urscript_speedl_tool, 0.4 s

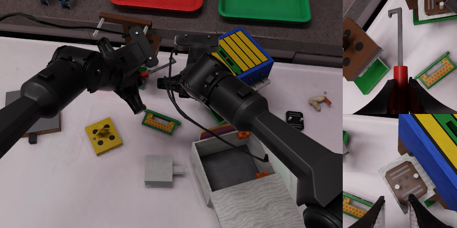R 55 590 428, 1 82 57, 100 1 -2, 23. L -73 570 428, 30 80 52, 48 34 -81, 14. Camera 752, 0 86 51, 100 0 0

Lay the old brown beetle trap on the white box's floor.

speedl(in_tool([-0.002, 0.000, 0.037, 0.00, 0.00, 0.00]), a=5) # right
rq_move(195) # right
speedl(in_tool([0.000, 0.000, 0.000, 0.00, 0.00, 0.00]), a=5) # left
rq_move(255) # left
